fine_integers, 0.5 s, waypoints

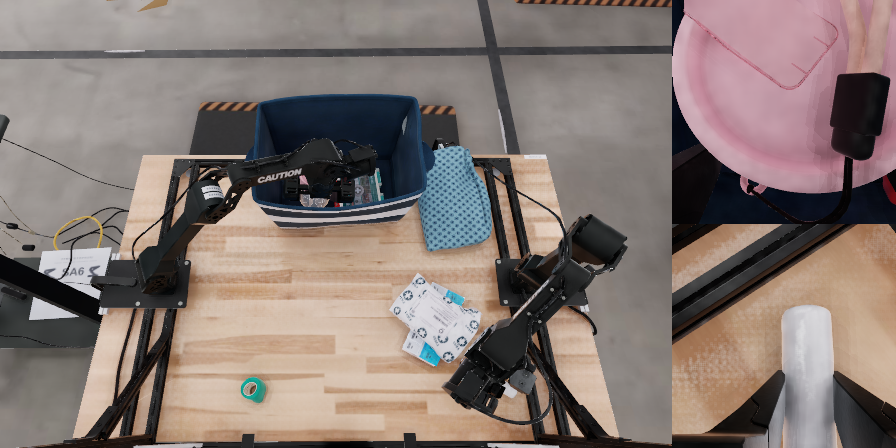R -241 -351 36, -28 -38 -88, -82 57 1, 23. L 219 71 80, 23 17 -96, 3 -99 -17, 79. Camera -303 13 1024, 42 0 -91, 0 -100 -1
-24108,-35075,3643,12464,-23810,2960,2271,21871,7091,8024,-29525,-95,-3462,7935

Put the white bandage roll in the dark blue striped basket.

-18155,-31390,13721,7345,-26943,2726,0,18335,6179,20388,-31485,1409,-4934,7980
